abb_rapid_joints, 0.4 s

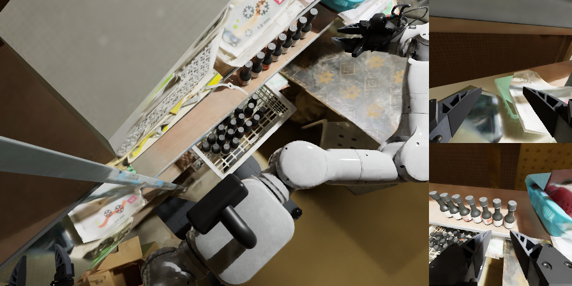R joints 1 43 10 -79 53 22 74, 192 -648 140, 81 17 -56, 20 -98 0, 36. L joints -36 61 -2 -126 -58 41 -61, 255 424 201, 90 -34 -26, -35 -94 -1, 90. Camera 87 -11 858, 15 -13 -98, -66 -76 0
T_ROB_R: MoveAbsJ [0.5,43.0,10.1,-79.1,53.1,21.6,74.4], vmax, fine, tool0;
T_ROB_R: g_MoveTo 36.3;
T_ROB_L: MoveAbsJ [-36.1,60.6,-1.9,-125.6,-58.3,41.4,-60.7], vmax, fine, tool0;
T_ROB_L: g_MoveTo 89.8;

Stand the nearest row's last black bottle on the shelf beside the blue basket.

Stop;
